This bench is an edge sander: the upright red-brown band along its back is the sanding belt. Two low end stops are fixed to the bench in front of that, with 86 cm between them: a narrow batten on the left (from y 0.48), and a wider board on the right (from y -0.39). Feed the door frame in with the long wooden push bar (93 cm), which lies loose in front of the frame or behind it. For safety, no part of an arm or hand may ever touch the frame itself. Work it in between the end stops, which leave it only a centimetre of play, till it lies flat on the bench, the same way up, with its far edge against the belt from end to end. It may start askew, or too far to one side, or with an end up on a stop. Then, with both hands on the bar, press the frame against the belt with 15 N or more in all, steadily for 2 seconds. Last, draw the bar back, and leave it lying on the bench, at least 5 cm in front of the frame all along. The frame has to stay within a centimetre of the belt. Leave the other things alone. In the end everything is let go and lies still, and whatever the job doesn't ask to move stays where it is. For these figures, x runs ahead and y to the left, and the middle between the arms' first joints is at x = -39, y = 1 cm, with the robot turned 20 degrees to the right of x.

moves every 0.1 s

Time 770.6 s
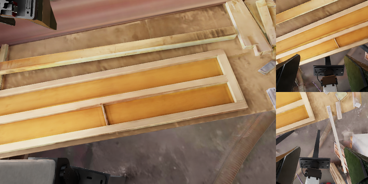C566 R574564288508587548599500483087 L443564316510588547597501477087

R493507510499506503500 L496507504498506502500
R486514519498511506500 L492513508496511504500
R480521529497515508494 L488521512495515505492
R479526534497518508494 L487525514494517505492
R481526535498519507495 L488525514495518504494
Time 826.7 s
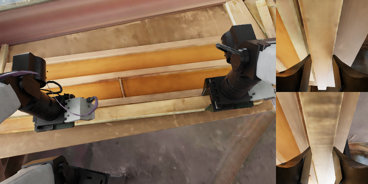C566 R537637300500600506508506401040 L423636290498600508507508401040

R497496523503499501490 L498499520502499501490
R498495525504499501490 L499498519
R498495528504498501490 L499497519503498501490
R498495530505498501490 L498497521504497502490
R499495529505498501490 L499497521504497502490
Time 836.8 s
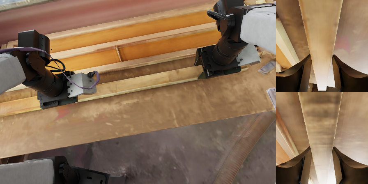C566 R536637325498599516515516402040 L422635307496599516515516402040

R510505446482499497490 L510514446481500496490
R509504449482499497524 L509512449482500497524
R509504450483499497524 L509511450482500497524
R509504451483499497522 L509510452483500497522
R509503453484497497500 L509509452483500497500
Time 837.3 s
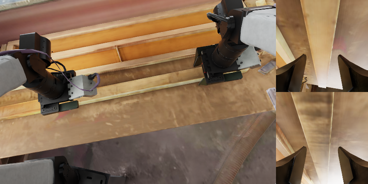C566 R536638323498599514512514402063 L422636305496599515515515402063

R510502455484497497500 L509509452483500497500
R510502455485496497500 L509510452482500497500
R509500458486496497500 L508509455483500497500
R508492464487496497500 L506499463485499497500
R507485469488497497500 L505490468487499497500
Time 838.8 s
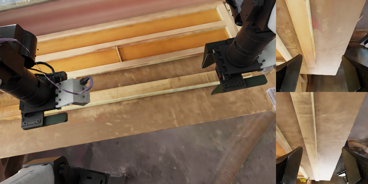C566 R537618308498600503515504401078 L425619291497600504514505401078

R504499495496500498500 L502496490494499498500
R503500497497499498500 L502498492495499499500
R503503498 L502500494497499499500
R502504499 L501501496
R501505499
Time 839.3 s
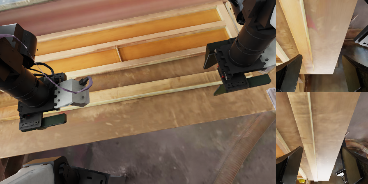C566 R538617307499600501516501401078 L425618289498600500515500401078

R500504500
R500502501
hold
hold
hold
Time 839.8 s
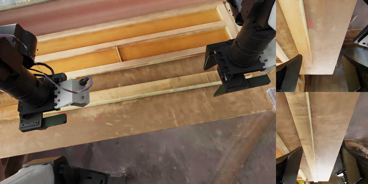C566 R538618307500600500516500401078 L425618289498600500515500401078

hold
hold
hold
hold
hold
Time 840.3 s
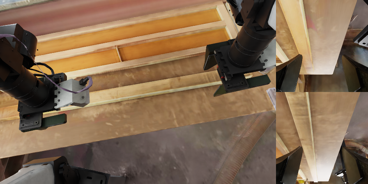C566 R538618307500600500516500401078 L425618289498600500515500401078

hold
hold
hold
hold
hold
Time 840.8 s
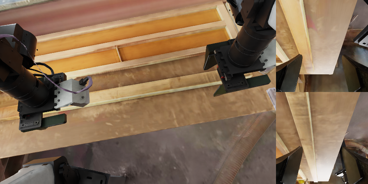C566 R538618307500600500516500401078 L425618289498600500515500401078

done
